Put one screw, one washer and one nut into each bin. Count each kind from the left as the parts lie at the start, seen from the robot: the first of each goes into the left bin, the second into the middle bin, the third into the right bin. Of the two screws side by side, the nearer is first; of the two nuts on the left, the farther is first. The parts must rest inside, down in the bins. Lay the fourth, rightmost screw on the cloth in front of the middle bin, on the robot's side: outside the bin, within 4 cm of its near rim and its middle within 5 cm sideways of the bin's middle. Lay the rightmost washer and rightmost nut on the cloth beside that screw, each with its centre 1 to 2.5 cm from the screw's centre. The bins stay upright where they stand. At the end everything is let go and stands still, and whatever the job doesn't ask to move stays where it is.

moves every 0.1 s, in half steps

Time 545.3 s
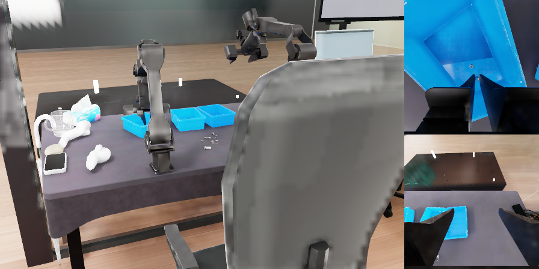C521 R539564640470566569594507534086 L447629599497600499597503522006

L499508503
L500506500
L499504498500500500508
L500502500500500500508
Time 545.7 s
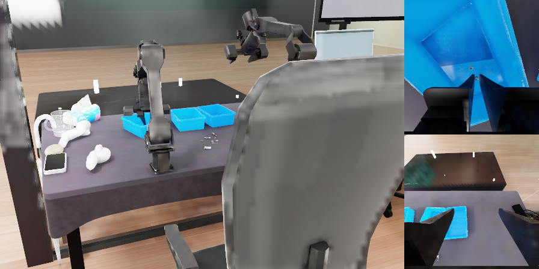C521 R539564640470566569594507534086 L447630600497600498597503522009

L504488495503500501505
L505476492
L506472490505500501500
L507472491505500501500
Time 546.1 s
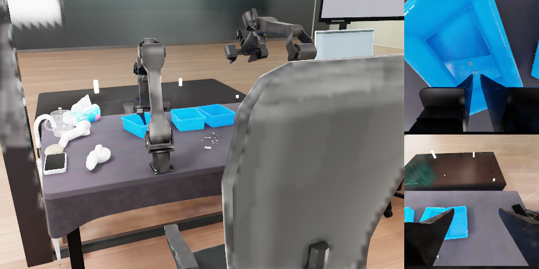C521 R539564640470566569594507534086 L447626599497600501598503522014

L508472490507500500500
L507474491505500501500
L508472490505500501500
L507472491505500501500
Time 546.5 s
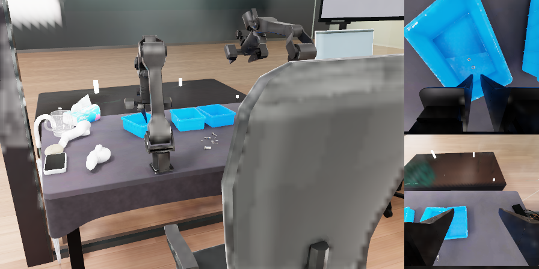C521 R539564640470566569594507534086 L449621597496600505597503522014

L507472491505500501500
L508474490505500501500
L507472491505500501522
L508472490505500501522
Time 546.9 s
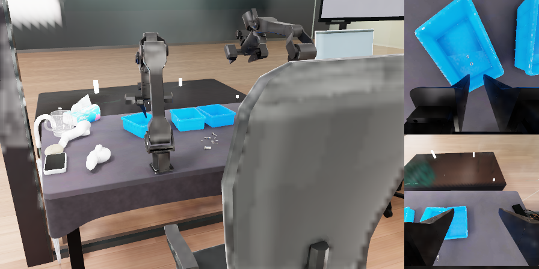C521 R539564640470566569594507534086 L450615596495599509597503522032

L505484492504500500510
L501494497
hold
hold
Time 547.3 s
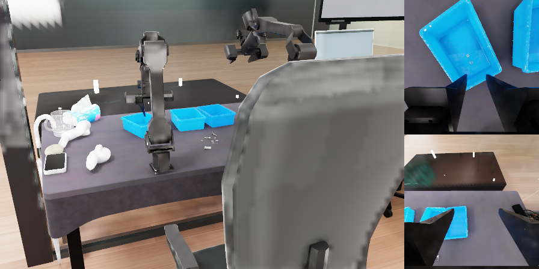C521 R539564640470566569594507534086 L450614595495599511597503523036

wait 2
L509500499
L531504498499498498500
L560510495
L587516486497496495500
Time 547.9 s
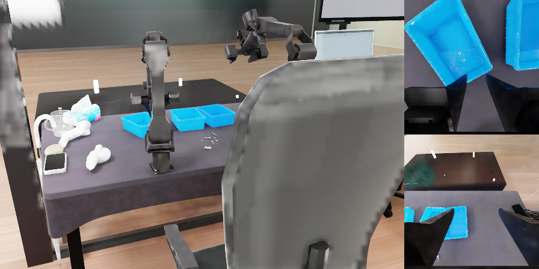C521 R539564640470566569594507534086 L456615595496599510597502523036

L606518475494496494500
L619522462494496494500
L625526447494494494500
L624528434492494495500
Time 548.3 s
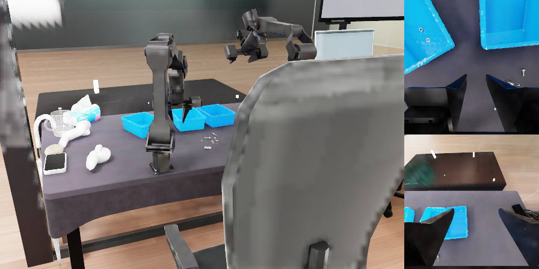C521 R539564640470566569594507534086 L482619586499600506596500527036

L615528420491494496500
L601528412492494498500
L586528410493494500500
L570526410494494501500
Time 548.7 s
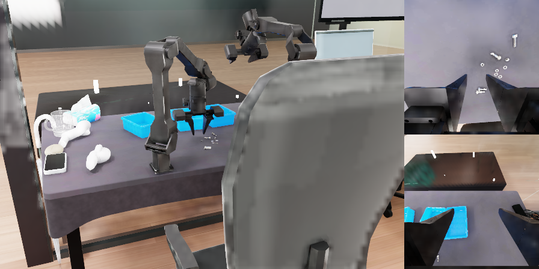C521 R539564640470566569594507534086 L501625568499600501595501530036

L552524418494496501500
L535520430496496500500
L523514449497496502500
L514508469
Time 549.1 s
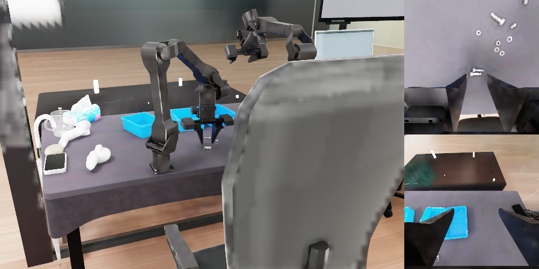C521 R539564640470566569594507534086 L508628556498600499594503533036

L505502488
hold
hold
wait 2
L500506500500502500500
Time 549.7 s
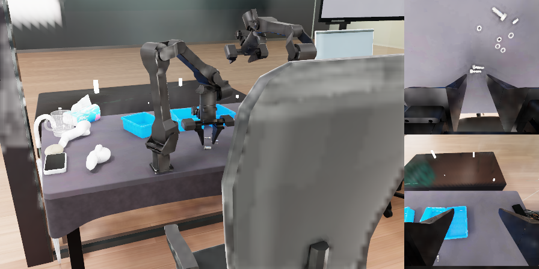C521 R539564640470566569594507534086 L508628555498600498594503534036

L500514500
L500516500500504500500
L500514500
L499510503500504500500
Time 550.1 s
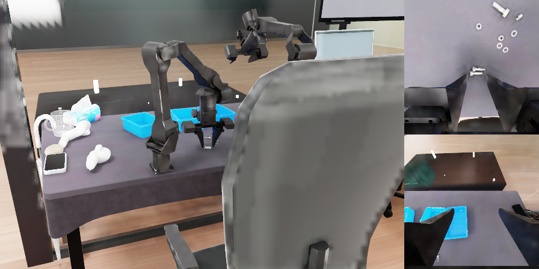C521 R539564640470566569594507534086 L508631555498600499595503531036

L499510503
L500508500
L501506502
L500504500
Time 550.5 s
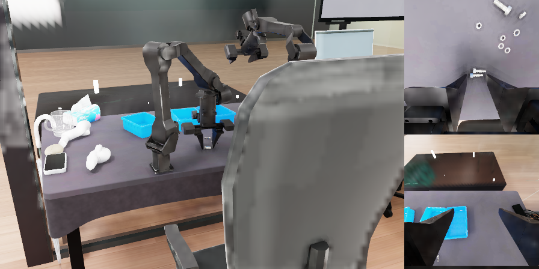C521 R539564640470566569594507534086 L508632555498600499595503530036

L500502500500502500481
L500502500500500500481
L500500500500500500494
hold
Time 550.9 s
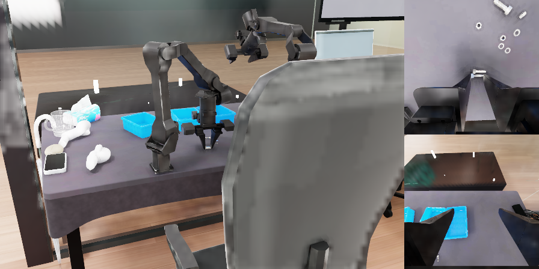C521 R539564640470566569594507534086 L508632555498600499595503530021

L500488500
L500476500
L501476502500500500506
L500488500
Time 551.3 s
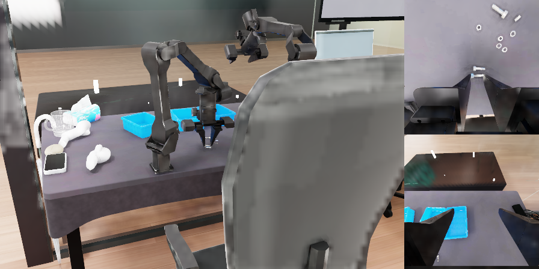C521 R539564640470566569594507534086 L508629555497600498595503530021

L501496502
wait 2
L500498507502498499500
L491492524502492499500
L479486547503484498500
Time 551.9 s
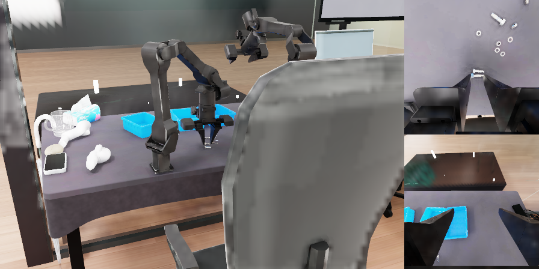C521 R539564640470566569594507534086 L507628558498600499594502534021

L465480567503478498500
L449476583505472497500
L429472593508468498500
L411470597508466498500
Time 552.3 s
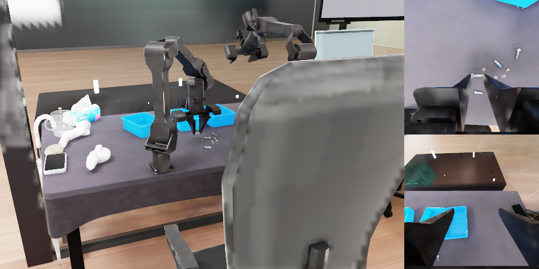C521 R539564640470566569594507534086 L498624572500600502587499549021

L392468592506464499500
L377468582507462500500
L368468568507462500500
L368470552508464502500
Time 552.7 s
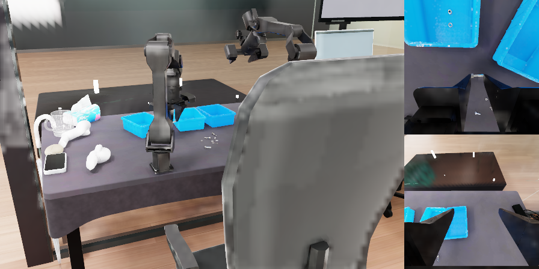C521 R539564640470566569594507534086 L471617591499600507569496572021

L376474538506470503500
L392480522504476502500
L417484512504482502500
L449492504503488501500
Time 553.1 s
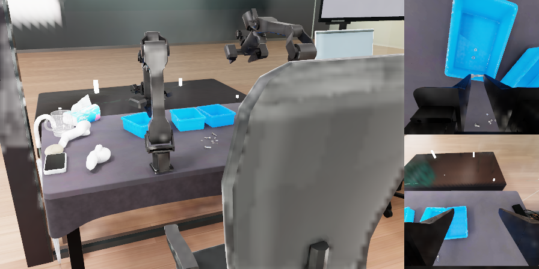C521 R539564640470566569594507534086 L451614595496599509557495582021

L480496502
L497500502
hold
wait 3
L493508509497500499500
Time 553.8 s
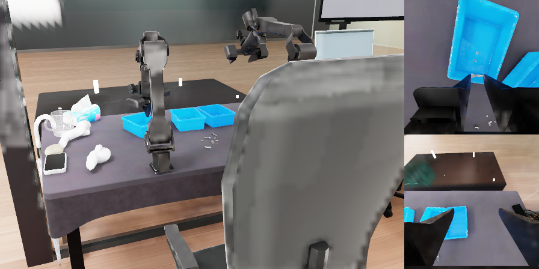C521 R539564640470566569594507534086 L450614596496599509556495583021

L488516514
L486522515495500499500
L486520515
L485520518496500500500
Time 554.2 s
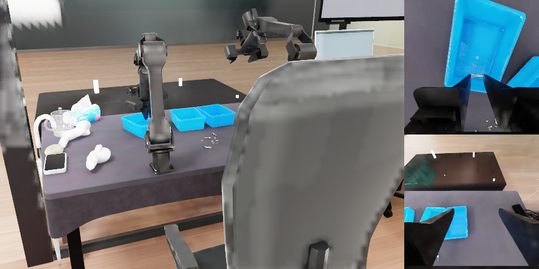C521 R539564640470566569594507534086 L447618599497600506556497583021

L485518518496500500500
L485518518495500499500
L488518514
L486518515496500500500
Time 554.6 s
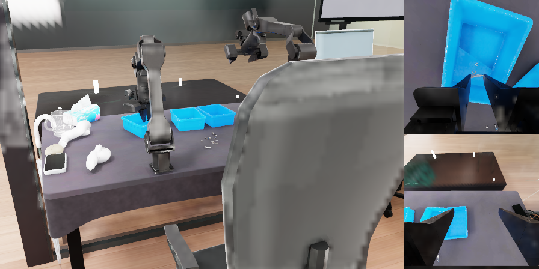C521 R539564640470566569594507534086 L445622602497600503556499583021

L486518515496500500500
L485520518496500498500
L484520516495498499500
L487520517
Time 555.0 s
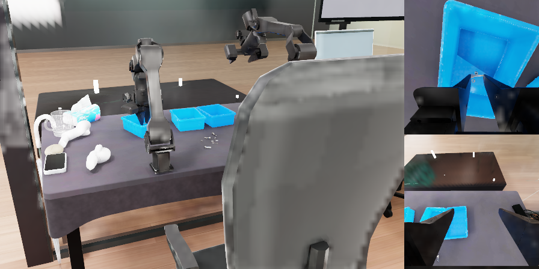C521 R539564640470566569594507534086 L442625605498600500556501583021

L485518518496500500500
L486520515495500499500
L486518515
L492512507
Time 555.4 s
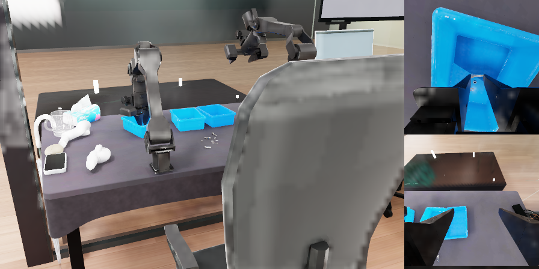C521 R539564640470566569594507534086 L439630608499600497556503583021

L498508501
L500504500499500498514
L500502500499500498509
L507492496503500501500
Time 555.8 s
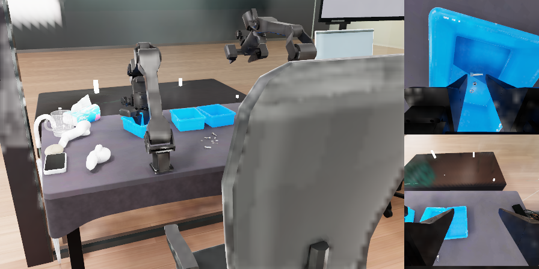C521 R539564640470566569594507534086 L440630608499600497556503583030

L513484490504500502495
L515480486
L515478486503500501500
L514478485504500500500
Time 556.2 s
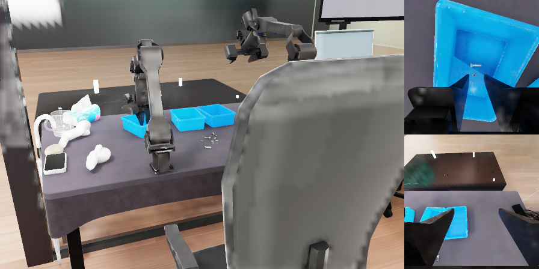C521 R539564640470566569594507534086 L443626606498600499556502583028

L512482488
L514482489503500501500
L513482487504500502500
L515478486505500501500
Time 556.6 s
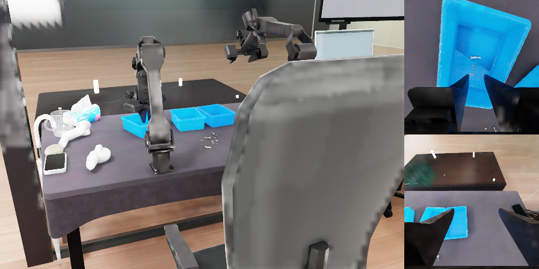C521 R539564640470566569594507534086 L445622604498600502557500582028

L515478486
L515478486505500501500
L512482488
L513482487503498501500
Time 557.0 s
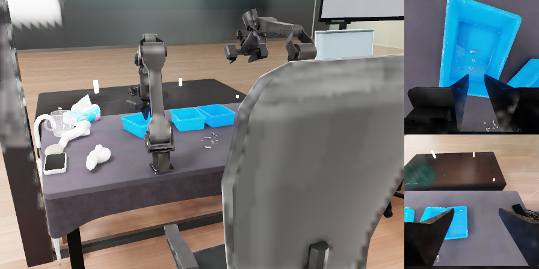C521 R539564640470566569594507534086 L448618602497600505557497582028

L514480489504498500500
L515480486
L513482487503500501500
L512482488504500502490
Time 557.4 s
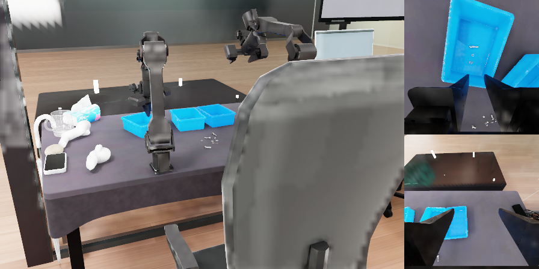C521 R539564640470566569594507534086 L451614599497600508556495583025

L513482487505500501490
L508490490
L502496496
hold
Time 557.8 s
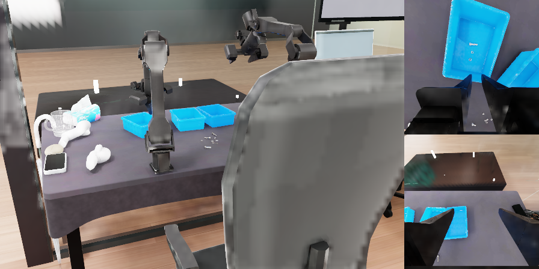C521 R539564640470566569594507534086 L452612598496599510556494582018

hold
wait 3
L513504499497506499500
L550514498496528500500
L597530491492556502500
